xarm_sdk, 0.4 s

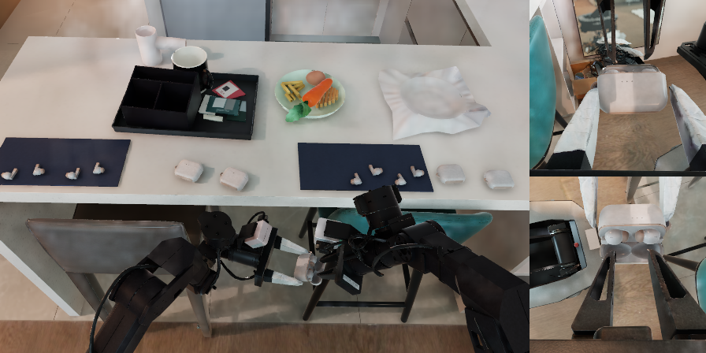R 345 -97 31, 11 59 -80, 98 -21 -2, 30. L 357 -53 8, -22 -98 -2, -98 22 0, 60. Camera 5 15 751, 61 2 -79, 6 -100 2
right.set_servo_cartesian([344.7, -96.6, 31.3, -178.3, -37.1, 76.6])
right.set_gripper_position(248)
left.set_servo_cartesian([356.6, -53.1, 8.3, 173.6, -89.1, -96.2])
left.set_gripper_position(501)

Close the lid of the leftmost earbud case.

right.set_servo_cartesian([340.8, -120.1, 13.2, -177.4, -51.5, 75.5])
right.set_gripper_position(126)
left.set_gripper_position(164)
